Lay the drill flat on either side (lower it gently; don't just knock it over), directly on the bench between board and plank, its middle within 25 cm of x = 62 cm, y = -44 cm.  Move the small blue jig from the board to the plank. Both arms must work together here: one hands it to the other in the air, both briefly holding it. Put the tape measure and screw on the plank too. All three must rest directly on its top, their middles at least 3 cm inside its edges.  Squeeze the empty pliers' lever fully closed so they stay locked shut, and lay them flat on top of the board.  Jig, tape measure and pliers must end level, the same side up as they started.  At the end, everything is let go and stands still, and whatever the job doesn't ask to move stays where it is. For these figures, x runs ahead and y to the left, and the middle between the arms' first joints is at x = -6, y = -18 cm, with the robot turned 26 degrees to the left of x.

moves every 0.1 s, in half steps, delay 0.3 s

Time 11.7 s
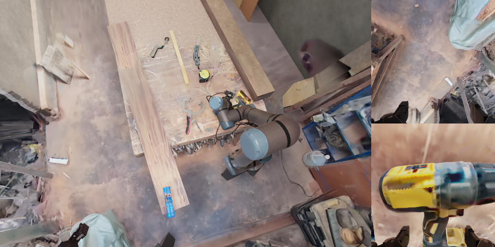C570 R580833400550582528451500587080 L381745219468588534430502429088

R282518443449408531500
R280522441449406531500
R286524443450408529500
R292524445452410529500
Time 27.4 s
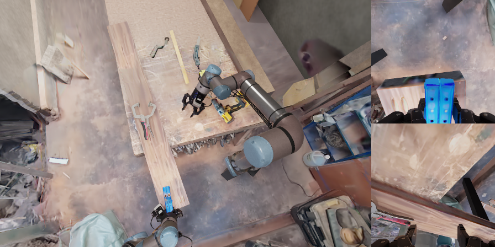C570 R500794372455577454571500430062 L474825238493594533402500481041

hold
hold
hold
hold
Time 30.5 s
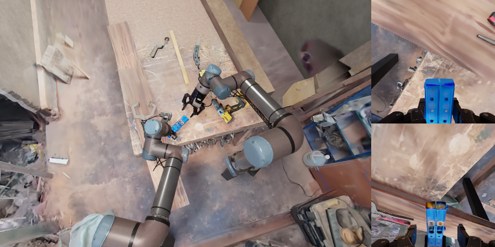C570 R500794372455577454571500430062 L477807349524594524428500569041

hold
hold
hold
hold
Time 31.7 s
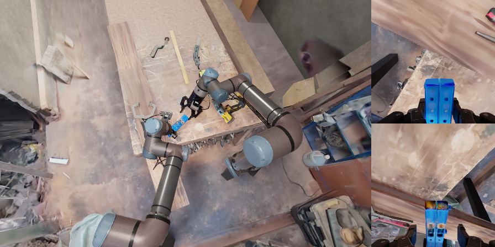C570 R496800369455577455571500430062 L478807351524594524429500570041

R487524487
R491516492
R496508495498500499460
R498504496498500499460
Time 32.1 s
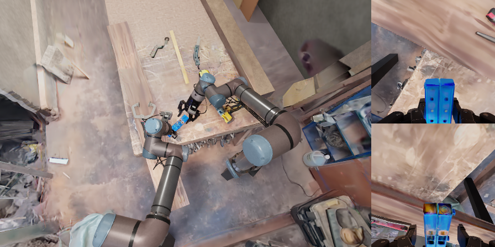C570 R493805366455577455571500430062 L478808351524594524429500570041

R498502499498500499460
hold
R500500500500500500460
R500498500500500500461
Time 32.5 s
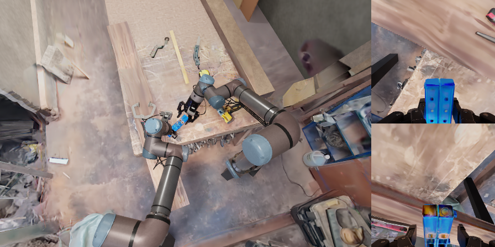C570 R492807365455577454571500430056 L478808351524594524429500570041

R502498501500500500461
R502498501500500500461
L500498500500500500527
L500498500500500500527
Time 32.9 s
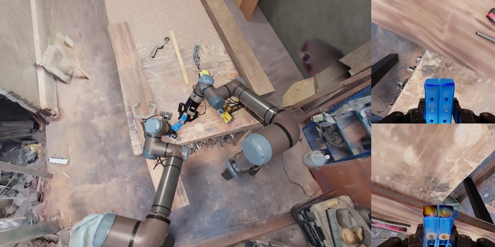C570 R492807365456577454571500430040 L478808351524594524429500570041

L500498500500500500527
L500498500500500500527
L491470492500500500524
L484444485500500500507
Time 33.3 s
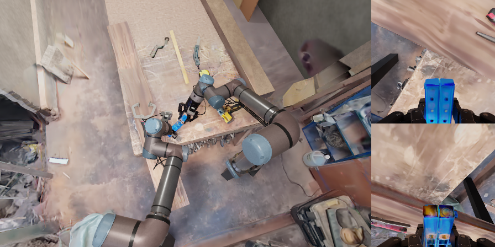C570 R492807365456577454571499430040 L478807351524594524429500570042

L465408455
L445380430
R518500509500508500490 L424384390
R536500519500516500490 L405400356
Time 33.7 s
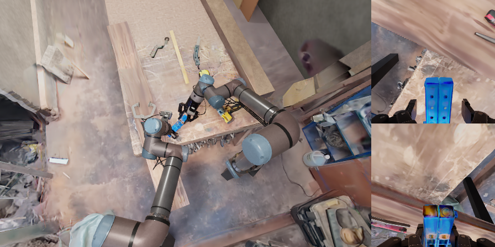C570 R492807365456577454571499430040 L478806350524594524429500570067

R571504537500530500490 L391420330
R602506555499544502490 L384436316
R636508573499558502490 L385446312
R661510587499568502490 L385454312
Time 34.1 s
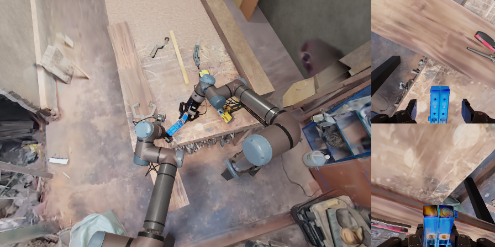C570 R493807366455577455570500429040 L471792341524594525429499570067

R679512596500576500490 L399462330
R688512600500580500490 L410468350
R694512601500582500490 L429476382
R696512602500584500490 L447482410
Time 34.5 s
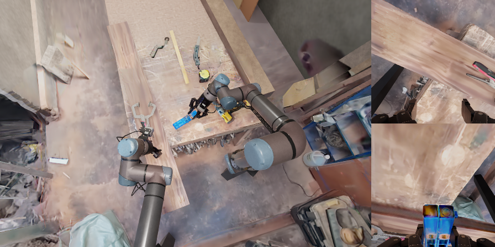C570 R509807375445577466552500415040 L455783317524594525429499570067

R698512604500584500490 L465490441
R699512602499584502490 L479496462
R700512603499584502490 L489500481
R700512603499584502490 L495502489
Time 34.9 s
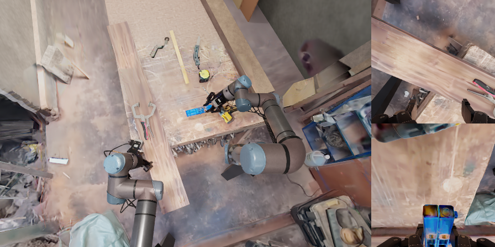C570 R532808388437577487521500402040 L446779302524594525429499570067

R702512604499584502490 L497502493
R702512604500584500490 L498504496
R702510604500582500490 L499504497
R702510604500582500490
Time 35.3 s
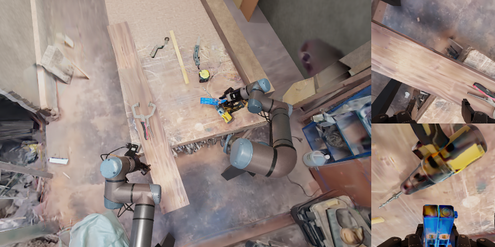C570 R556809401436577509486500401040 L444778299524594525429499570067

R704512605499582502490
R704512605499584502490
R704512605499584502490
R704512605499584502490
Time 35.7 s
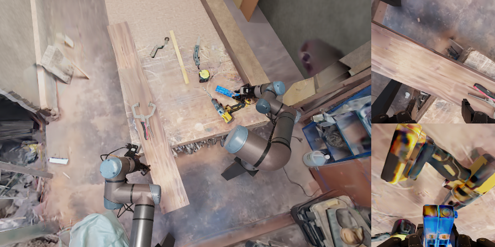C570 R577810412442577528457501410040 L444779298524594524429500570067

R700510603499582502490
R699510602500582500490
R673526587500570500490
R647544575500560500490
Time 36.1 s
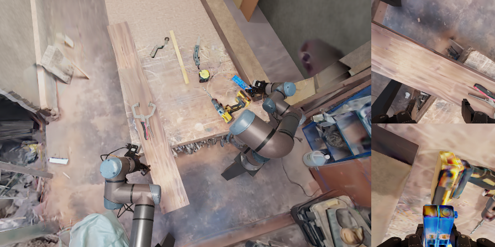C570 R602812425455577546429500430040 L444779298524594524429500570067

R605554552502542501490
R568562535502528501490
R537556520502516501490
R518550509500508500490
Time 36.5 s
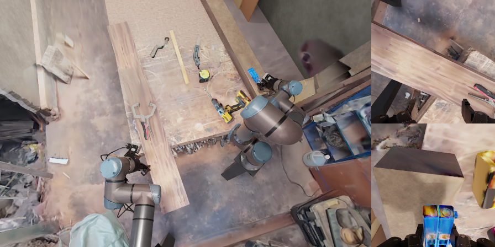C570 R626815438473577558409500458040 L444779298524594524429500570067

R508536503
R502524501
R498514499499502502527
R498508499499500502527
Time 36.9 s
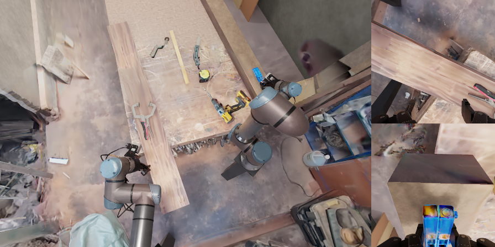C570 R633821441479577561406500466040 L444779298524594524429500570067

R498506499499500502527
R498504499499500502527
R498504499499500502524
R498502499500500500508
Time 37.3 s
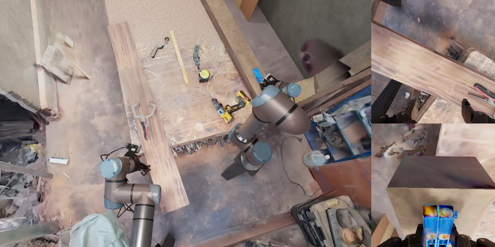C570 R633823441479577561406500467041 L444779298524594524429500570067

hold
hold
hold
hold
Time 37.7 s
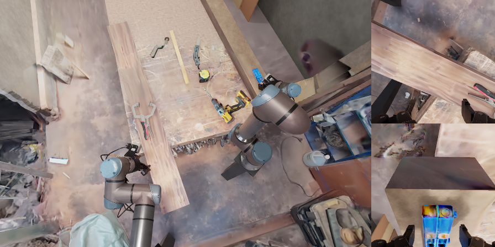C570 R633823441479577560406500467066 L444779298524594524429500570067

hold
R500474500
R500446500
R467430510493502500522
R435418519487504498522
R387444533477508495522
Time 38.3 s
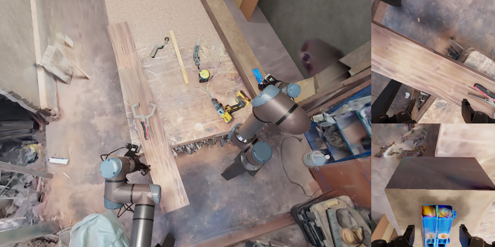C570 R633823441479577560406500467066 L444779298524594524429500570067

R350470543471510493522
R322494548465512491509
R307510553463512490500
R299520555461512491500
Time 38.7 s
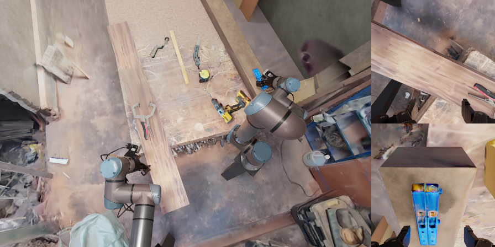C570 R626815443480580557405499468083 L444779298524594524429500570067

R293526556461512491500
R291528556459514490500
R291528556459514490500
R289528555459514490500
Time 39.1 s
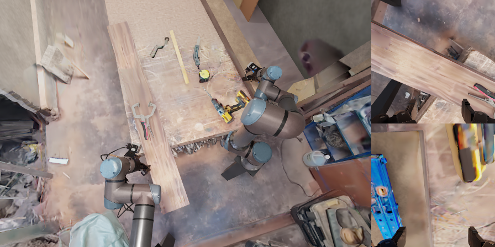C570 R604815449485588545404498473088 L444779298524594524429500570067

R289528555459512490500
R290528553459512490500
R292530555459512490500
R305528549462512489500
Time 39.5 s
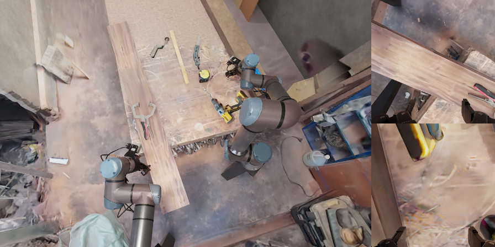C570 R579819456491595529402497479088 L444779298524594524429500570067

R319526546466512490500
R349522537471510490500
R372518531476508493500
R406512522482506495500
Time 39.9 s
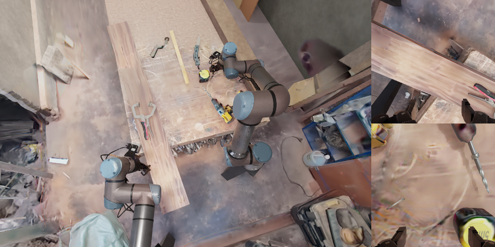C570 R555822463496599513401498484088 L444779298524594524429500570067

R432508515488504497500
R458506509492502497500
R477504506
R488502504
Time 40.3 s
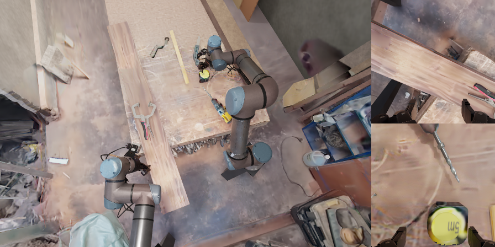C570 R538824467499600503401499488088 L444779298524594524429500570067

R494500501
hold
hold
hold
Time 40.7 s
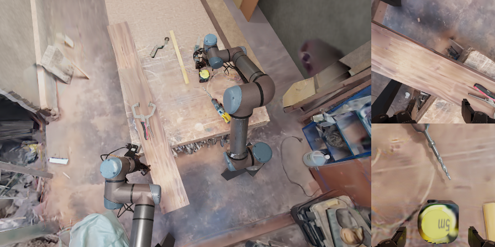C570 R535825468500600500401500489088 L444779298524594524429500570067

hold
hold
R498528503
R494554506
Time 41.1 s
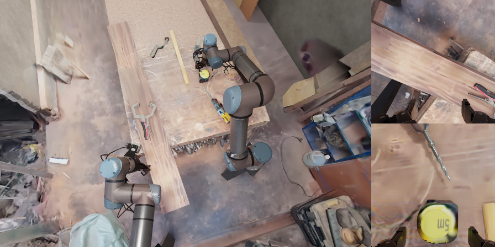C570 R534825468500600500401500489088 L444779298524594524429500570067

R494580506
R495598504
R497588501
R500576500
R500558500
R501546498
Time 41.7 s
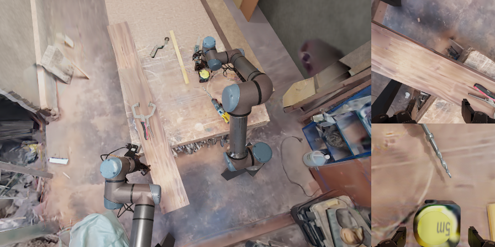C570 R534833468500600500401500489088 L444779298524594524429500570067

R501532498
R501520498
R501512498
R501506498
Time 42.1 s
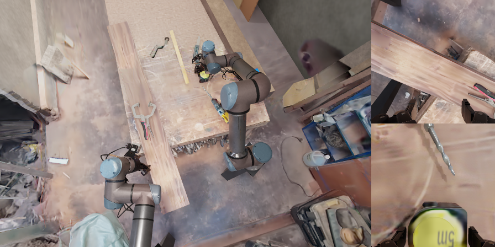C570 R534840469500600500401500489088 L444779298524594524429500570067

R501504498499502502460
R500502500499502502460
R500502500499502502460
R500500500
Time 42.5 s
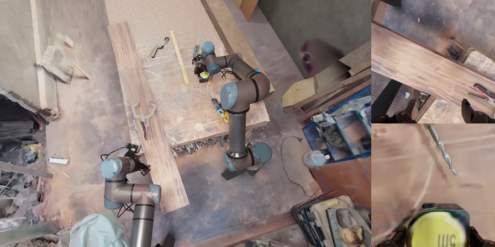C570 R534842468500600500401500489088 L444779298524594524429500570067

R519498503500500500460
R539494509500500500460
R556476513500500500460
R567460515
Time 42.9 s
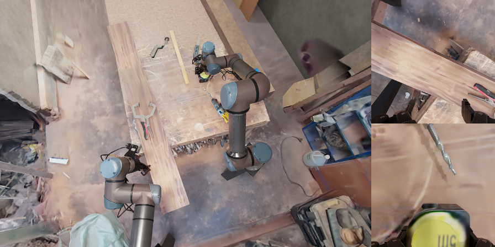C570 R534842468499600500401499490077 L444779298524594524429500570067

R556432513
R546410511
R532410509
R522414507
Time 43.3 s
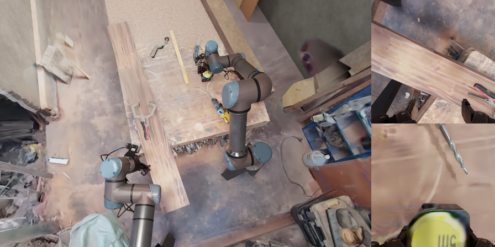C570 R539841470499600499401499490077 L444779298524594524429500570067

R513436506
R507456504
R505472503
R502482504
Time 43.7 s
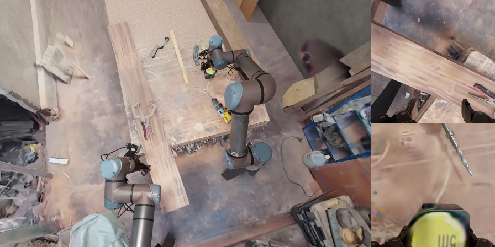C570 R544831470499600499401499490077 L444779298524594524429500570067

R501488503
R501492503
R499496502
hold
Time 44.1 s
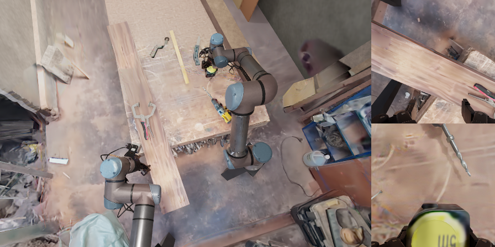C570 R544828471499600499401499490077 L444779298524594524429500570067

hold
hold
hold
R523490513500498500490
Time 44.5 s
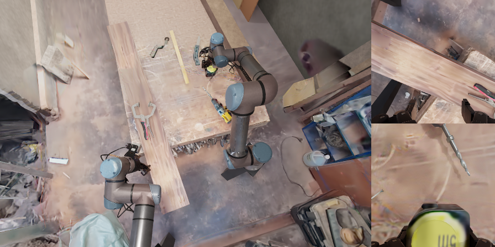C570 R544827471499600500401499490077 L444779298524594524429500570067

R545480527
R582460549500494500490
R614446570498494499490
R642438586498492499490
R659434597498490499490
R672438603498490499490
R679440606500490500490
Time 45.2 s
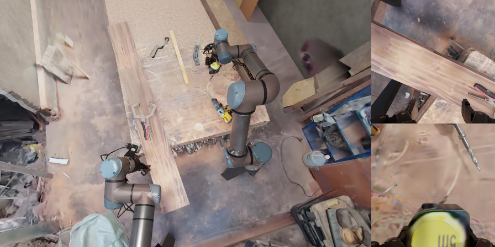C570 R553822476499600500401499488077 L444779298524594524429500570067

R684448609500490500490
R686456610500490500490
R684466609500490500490
R683474608500490500490
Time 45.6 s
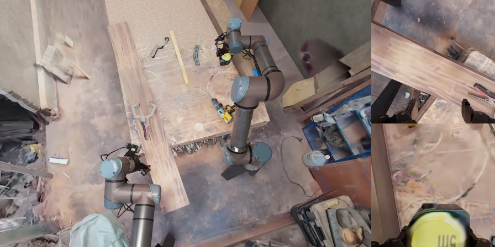C570 R572814489500600500401500484077 L444779298524594524429500570067

R659502593498492499490
R635526579497494501490
R595546553
R562556533
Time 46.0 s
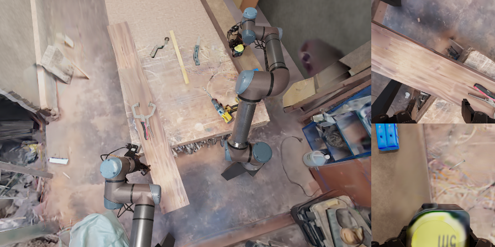C570 R594809502500600500402500480077 L444779298524594524429500570067

R534554518
R518548509
R508536505
R504526501
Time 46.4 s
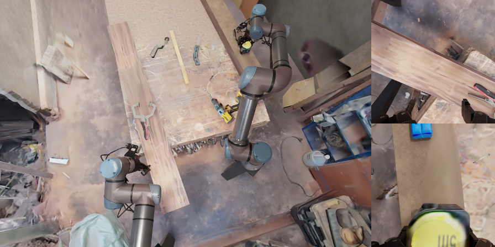C570 R607813510500600499403500478077 L444779298524594524429500570067

R501518498500500500514
R501512498500500500511
R501510498500500500511
R501506498500500500511
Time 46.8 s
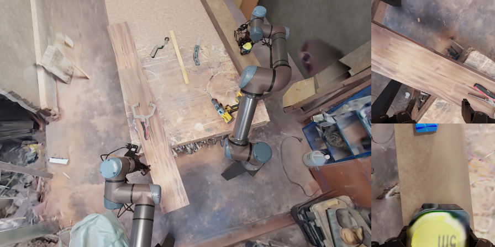C570 R608817511500600500403500477077 L444779298524594524429500570067

R500504500500500500510
hold
hold
hold
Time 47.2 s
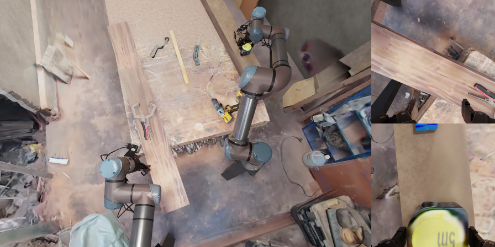C570 R609818511500600500403500477087 L444779298524594524429500570067

R500474500
R500446500
R491406485500508500460
R483372472500516500460
R461398431500542500460
R438436397500564500490
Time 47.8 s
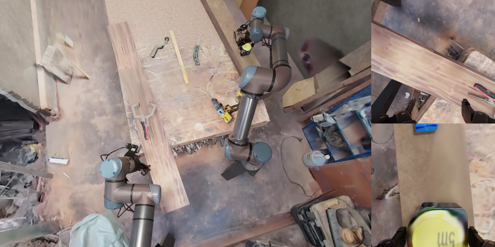C570 R609817511500600499403500477087 L444779298524594524429500570067

R424496368500582500460
R415546353500594500465
R413586349500600500478
R413612349500602500479
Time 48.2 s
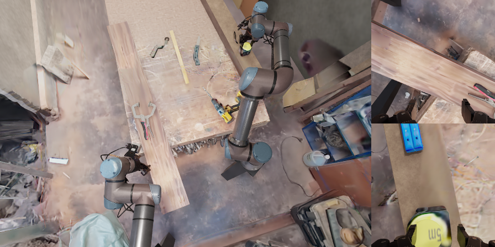C570 R605805504500600499400500492054 L444779298524594524429500570067

R416626354500600500489
R420634359501596498500
R429624375503586499500
R437614389503576499500
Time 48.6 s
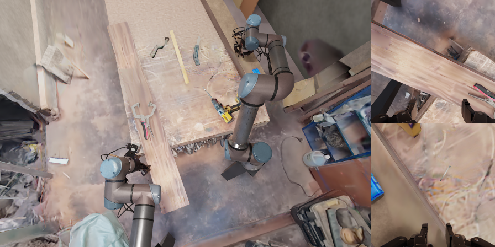C570 R595814487500600499405500532027 L444779298524594524429500570067

R450590412502560501500
R460570433500546500500
R474546456500530500500
R483526475500518500500
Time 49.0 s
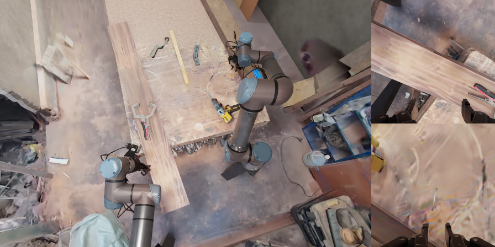C570 R586829471500600500423500564026 L444779298524594524429500570067

R490512486500510500500
R494504494
R497500498
hold
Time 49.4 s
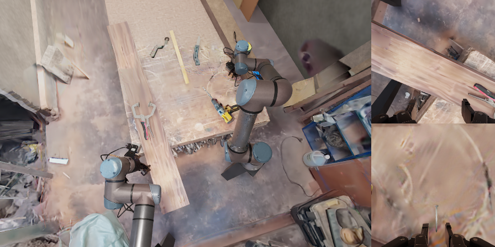C570 R583836465500600500434500575026 L444779298524594524429500570067

hold
hold
hold
hold
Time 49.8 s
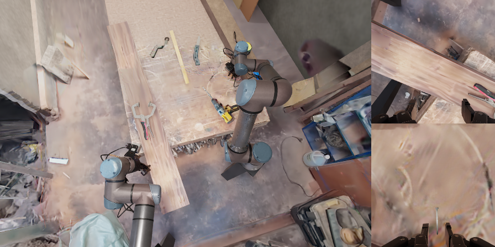C570 R582837464500600500435500576026 L444779298524594524429500570067

hold
R491518492500498500493
R479536484500494500493
R475554479500492500493
R474566478500492500490
R480562482500494500500
R487554487
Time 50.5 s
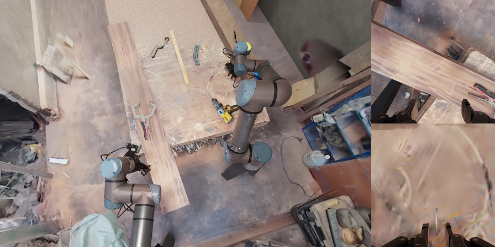C570 R581838464500600500434500576024 L444779298524594524429500570067

R491544492
R496536495
R498528496
R499522497
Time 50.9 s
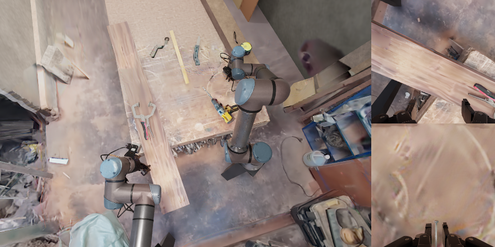C570 R579844462500600500433499574017 L444779298524594524429500570067

R499516497
R499512497
R499508497
R501506498
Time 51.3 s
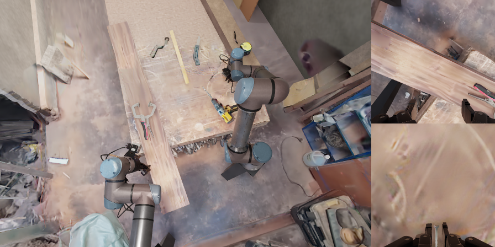C570 R578847461500600501432499574016 L444779298524594524429500570067

R501504498
hold
hold
hold
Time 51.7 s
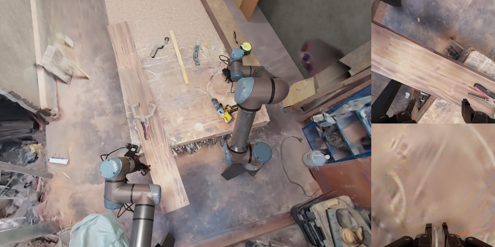C570 R578848461500600500432499574016 L444779298524594524429500570067

hold
R500500500500500500484
R500500500500500500484
R500500500500500500484
hold
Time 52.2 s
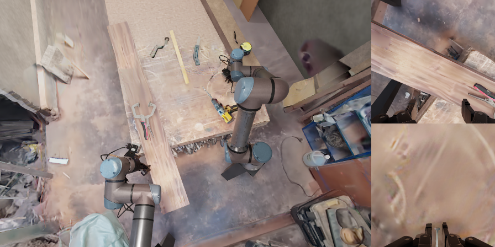C570 R578849461500600500432500573016 L444779298524594524429500570067

R500474500500500500494
R500450500500500500494
R500436500500500500494
R499426504
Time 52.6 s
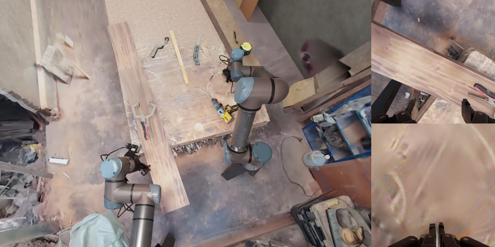C570 R578849461500600500432500573006 L444779298524594524429500570067

R501442503
R501460503
R501476503
R501486503
